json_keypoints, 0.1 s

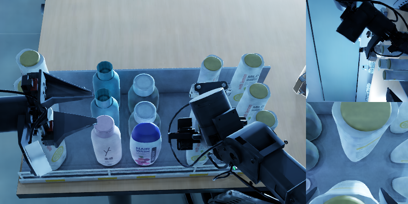R 376 -143 159, 59 2 -81, 4 -100 1, 62. L 325 83 326, 8 -100 0, 0 0 -100, 84. Camera 5 1 872, 52 -4 -85, -1 -100 4
{"right": {"points": [305.4, -145.9, 256.5, 373.8, -102.4, 159.0, 377.5, -184.3, 159.5]}, "left": {"points": [315.6, 202.2, 326.9, 324.9, 82.7, 274.5, 325.1, 82.4, 378.5]}}

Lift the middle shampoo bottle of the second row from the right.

{"right": {"points": [305.4, -145.9, 256.5, 373.8, -102.4, 159.0, 377.4, -184.3, 159.5]}, "left": {"points": [315.5, 202.2, 326.8, 324.8, 82.7, 274.1, 325.0, 82.4, 378.9]}}
